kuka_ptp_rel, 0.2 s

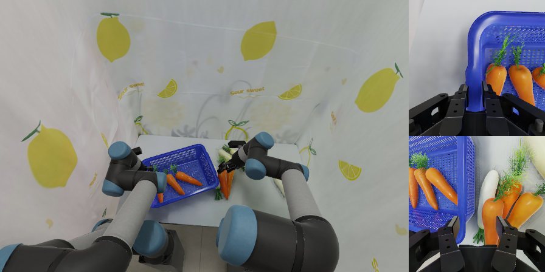R joints -193 -101 137 -114 -63 -39, 334 -55 126, -9 48 -87, 37 -80 -48, 52. L joints -180 -110 147 -130 -97 -24, 278 331 100, 5 -12 -99, 40 -91 14, 17. Camera -132 32 1089, 57 2 -82, 7 -100 2

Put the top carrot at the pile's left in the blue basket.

R: PTP_REL {A1 -0.45, A2 0.18, A3 0.11, A4 0.05, A5 0.06, A6 -0.39}
R: GRIP(52.4)
L: GRIP(0.0)
